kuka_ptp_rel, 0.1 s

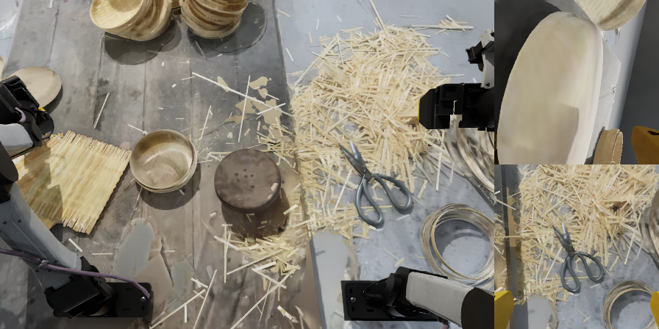R joints -12 77 99 -83 -6 -10, 279 -350 321, 49 1 -87, 1 -100 -1, 94. L joints 30 128 69 33 2 -91, 502 594 53, 79 42 -44, 38 23 90, 71. Camera -23 -14 801, 40 2 -92, 0 -100 -2

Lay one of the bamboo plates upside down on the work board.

L: PTP_REL {A1 0.00, A2 -0.41, A3 1.92, A4 -5.61, A5 -0.13, A6 0.00}
L: GRIP(80.1)
